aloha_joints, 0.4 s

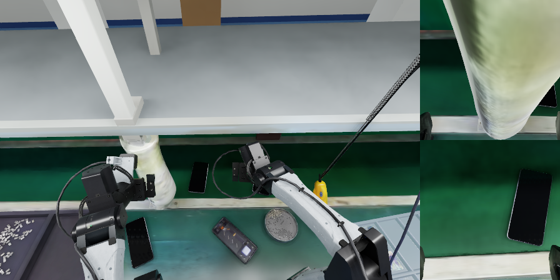R joints 25 86 73 -42 16 23, 368 -106 198, 61 -2 -79, -4 -100 -1, 98. L joints 19 52 65 -48 15 10, 276 279 310, 82 2 -57, 2 -100 0, 98. Camera -54 38 839, 68 1 -74, 0 -100 -2
[0.333, 0.911, 1.135, -0.846, 0.259, 0.177, 1.00, 0.440, 1.499, 1.268, -0.741, 0.278, 0.400, 1.00]

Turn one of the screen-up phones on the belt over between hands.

[0.333, 0.911, 1.135, -0.846, 0.259, 0.177, 1.00, 0.621, 1.986, 1.653, -0.823, 0.372, 0.661, 1.00]
